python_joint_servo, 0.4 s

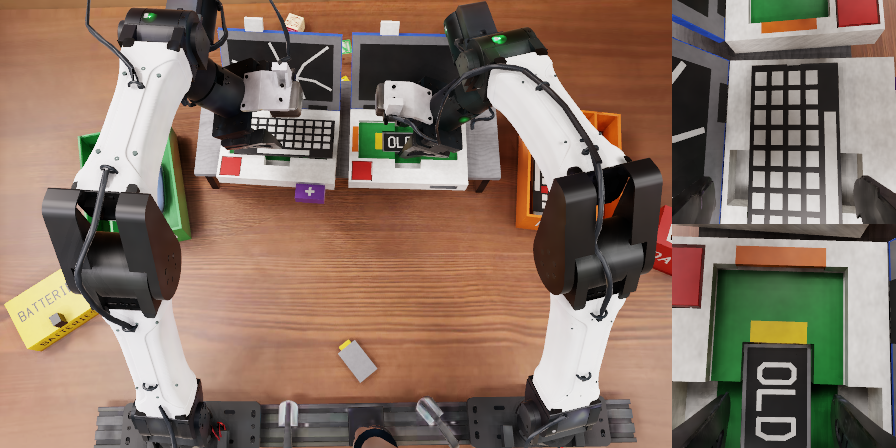R joints 12 123 103 -62 -29 -75, 417 -75 115, 1 51 -86, 100 -2 -1, 50. L joints -6 122 112 -74 33 89, 424 121 168, 4 -56 -83, -99 8 -11, 72. Camera 24 27 902, 31 1 -95, -2 -100 -2
right.servo_j([0.217, 2.147, 1.794, -1.087, -0.508, -1.303])
right.gripper.move(0.050)
left.servo_j([-0.096, 2.124, 1.951, -1.296, 0.570, 1.555])
left.gripper.move(0.072)

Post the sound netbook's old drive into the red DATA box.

right.servo_j([0.218, 2.157, 1.804, -1.098, -0.520, -1.288])
left.servo_j([-0.096, 2.124, 1.946, -1.296, 0.570, 1.555])
